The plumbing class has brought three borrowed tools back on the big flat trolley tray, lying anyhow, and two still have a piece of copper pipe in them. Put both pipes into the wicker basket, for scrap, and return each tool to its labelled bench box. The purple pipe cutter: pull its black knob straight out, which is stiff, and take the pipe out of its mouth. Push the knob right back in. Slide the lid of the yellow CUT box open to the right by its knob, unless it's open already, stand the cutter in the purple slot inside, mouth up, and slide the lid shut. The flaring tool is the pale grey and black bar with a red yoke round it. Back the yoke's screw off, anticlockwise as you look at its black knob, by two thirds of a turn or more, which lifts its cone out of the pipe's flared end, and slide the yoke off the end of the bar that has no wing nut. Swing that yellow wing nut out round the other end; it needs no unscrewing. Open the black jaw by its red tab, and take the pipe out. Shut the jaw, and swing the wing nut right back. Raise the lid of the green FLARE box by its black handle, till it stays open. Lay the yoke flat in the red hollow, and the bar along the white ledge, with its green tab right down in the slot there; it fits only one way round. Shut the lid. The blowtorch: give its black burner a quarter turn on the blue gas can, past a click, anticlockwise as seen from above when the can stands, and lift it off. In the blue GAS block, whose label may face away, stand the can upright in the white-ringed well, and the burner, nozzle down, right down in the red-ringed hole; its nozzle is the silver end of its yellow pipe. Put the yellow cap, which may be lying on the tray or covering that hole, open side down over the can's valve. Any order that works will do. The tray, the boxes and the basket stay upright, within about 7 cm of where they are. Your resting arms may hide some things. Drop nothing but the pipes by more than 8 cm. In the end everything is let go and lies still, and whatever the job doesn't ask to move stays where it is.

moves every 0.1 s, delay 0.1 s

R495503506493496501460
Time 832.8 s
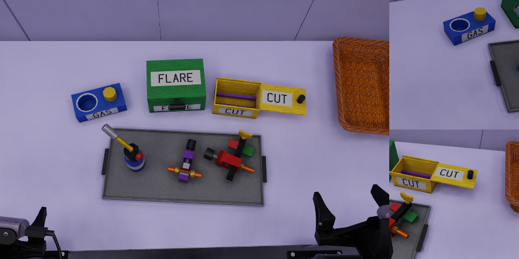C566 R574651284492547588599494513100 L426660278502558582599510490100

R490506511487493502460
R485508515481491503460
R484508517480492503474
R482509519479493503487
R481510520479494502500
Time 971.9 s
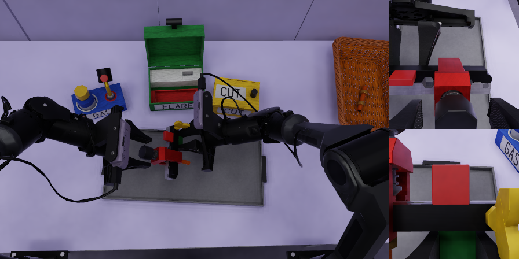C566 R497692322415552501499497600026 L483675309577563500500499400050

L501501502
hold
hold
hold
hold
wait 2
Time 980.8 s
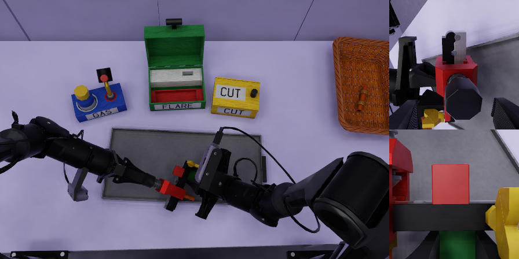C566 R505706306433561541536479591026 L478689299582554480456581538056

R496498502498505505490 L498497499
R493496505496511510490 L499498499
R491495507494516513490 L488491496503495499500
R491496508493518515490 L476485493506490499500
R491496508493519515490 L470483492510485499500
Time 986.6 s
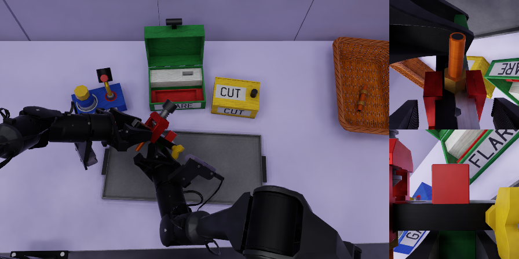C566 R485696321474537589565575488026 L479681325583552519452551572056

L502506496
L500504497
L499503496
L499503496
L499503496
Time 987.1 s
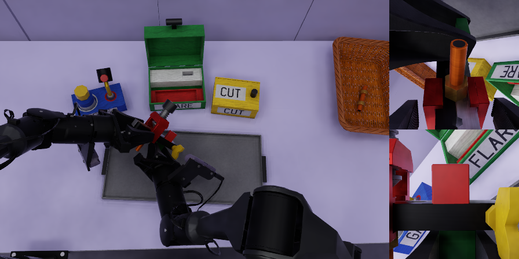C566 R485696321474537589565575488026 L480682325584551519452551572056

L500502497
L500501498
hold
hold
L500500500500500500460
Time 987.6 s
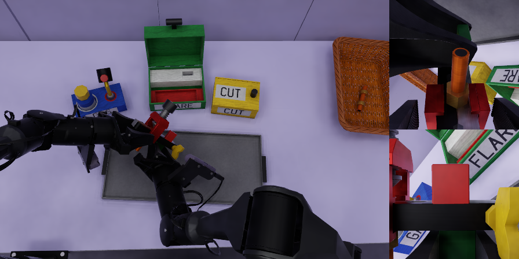C566 R485696321474537589565575488026 L480683324583552518452552571056

L500500500500500500460
L500499500500500500460
L500499500500500500460
L500499500500500500460
hold
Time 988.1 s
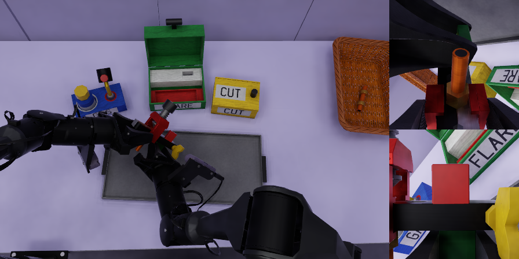C566 R485696321474537589565575488026 L480683324583552518452552571044

hold
L500500500503498501490
L500500500506495502490
L497497500506495500490
L495494501505496498490
L491490503502499501490
L489485504500501504490
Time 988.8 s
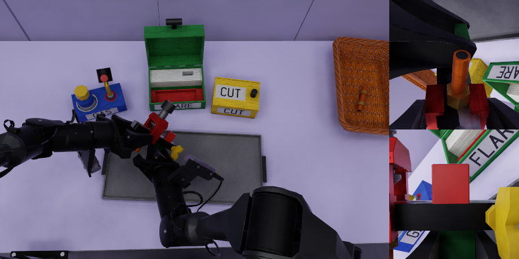C566 R485696321474537589566575488026 L480683323582551524449549571044

L486481505501500501490
R504502501 L484478506503498497490
R507504501 L481474508503499499490
R509507501 L479471510502501502490
R510509501498502499490 L476468511502500502490
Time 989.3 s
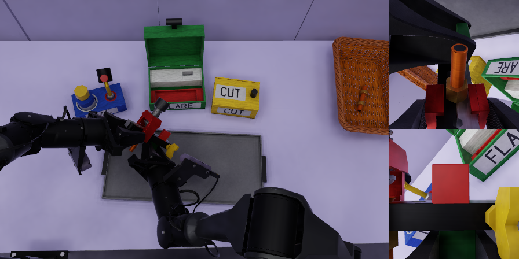C566 R482694320470534589565576493026 L476679323582553521449549571044

R509509501498502499490 L474467512503498499490
R509510501498502499490 L478473511504497498490
R513514501497503497490 L482479512505496499490
R517517502496504497490 L486482513506496499490
R518518502496505496490 L487483513506496499490
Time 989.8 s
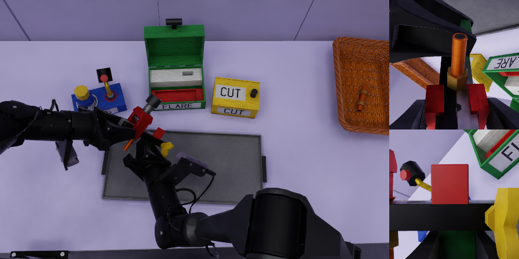C566 R479690320467532589563578496026 L472674322582554518451551571044

R518518502496505496490 L488483513506496499490
R518518502496505497490 L488483513506496499490
R518519502496505497490 L488483514506496500490
R518519502496505497490 L488484514506496500490
R518519502496505497490 L488483513506496499490
R518519502496505497490 L488483514506496499490
R518519502496505497490 L488484514506496500490
R519519502496505496490 L488484514506496500490
R519519502496505497490 L488484514506496499490
R518519502496505497490 L500500500500500500490
R518519502496505497490
R518519502496505496490 L499498502
R517517503496505496490 L497497502
R516517503496505496490 L497496502
R515515504497504497490 L496496502
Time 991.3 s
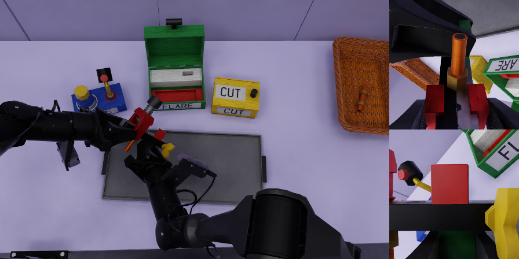C566 R479691320467532589563578495026 L472675322582555518451551571044

R515515504497504497490 L496495503
R515515504497504497490 L496495503
R515515504497504496490 L496495503
R515515504497504496490 L496495503
R515515504497504497490 L505504508504498501490
R515515504497504497490 L515514513507496502490
R513513504497504497490 L518519511506497502490
R506507502 L518519507504497500490
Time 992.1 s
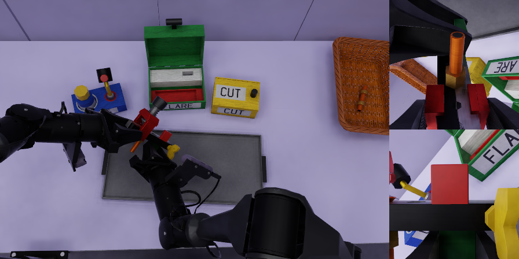C566 R484695320471535589565575491026 L476678323581556520449548571044

R497499501 L507508505503497499490
R492495500 L498501505504497498490
R490493499501497502490 L492494505502499502490
R491493499501498502490 L489489505501502505490
R491493499501498502490 L485484506502501502490
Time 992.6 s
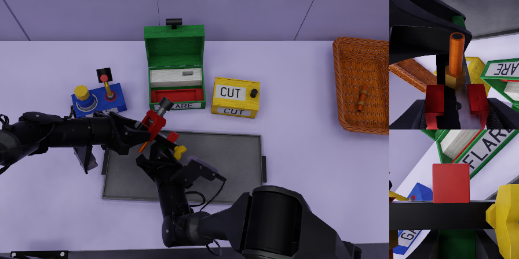C566 R486697321475538589566574487026 L479681324581554523448549570044

R494494499 L482480506504499498490
R498497499 L480476507504500500490
R501499498 L478472508502501503490
R504503499 L475469510503500502490
R507506499 L473466512505499500490
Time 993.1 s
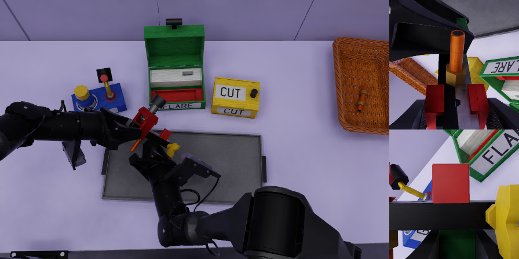C566 R482693321470535589564576492026 L474676323580556519449550570044

R510510500499502497490 L477472512506498499490
R514515500498503496490 L482478512507497500490
R518518500498504495490 L485482513507497500490
R519519500497504495490 L486482514507497500490
R519519500497504495490 L487483514507496500490
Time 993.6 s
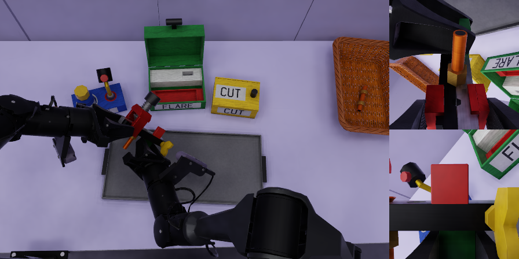C566 R479690321467532589562578495026 L471673323581556517450551570044

R519519500497504495490 L487483514507496500490
R519520501497504495490 L487483514507496500490
R519520501497504495490 L487483514507496500490
R519520500497504495490 L487483514507496500490
R519519500497504495490 L487483514507496500490
R519520501497504495490 L487483514507496500490
R519520500497504495490 L487483514507496500490
R520520500497504495490 L487483514506496500490
R519520501497504495490 L500500500500500500490
R519520500497504495490
R519520500497504495490 L498498501
R518518502497504495490 L497496502
R517517502497504495490 L496496503
R517517502497504495490 L496495503
R517517502498504495490 L496495503
R517517502498504495490 L496496503
R517517502497504495490 L497496503
R517517502497504495490 L497496503
R517517502498504495490 L506507505506496496490
R517517502498504495490 L516518508510493493490
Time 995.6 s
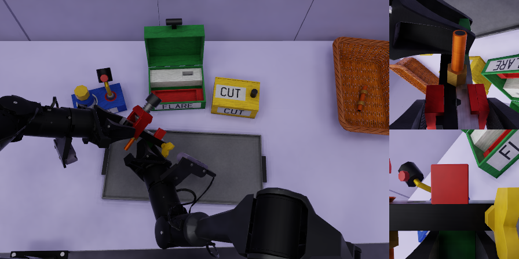C566 R479691320467533589562578494026 L472674322581556517450551570044

R516516502497504496490 L518519509510493493490
R509509502498503498490 L519519507506495496490
L519518503504497498490
R496498499 L511512502503498499490
R492494498501498503490 L503505502503498499490
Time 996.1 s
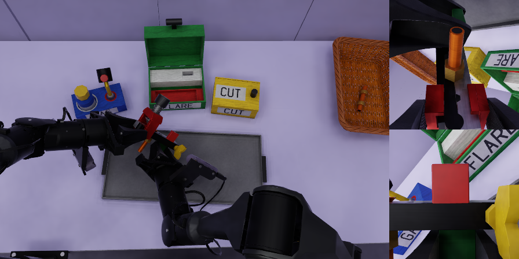C566 R487698321476538589568573488026 L478680324584547527449550570044

R489491498501498503490 L496497502502501503490
R490492498501498503490 L493493502500503506490
R491492498502498503490 L489488502501501503490
R494494498 L487485503503499499490
R498497499 L484481504502500500490
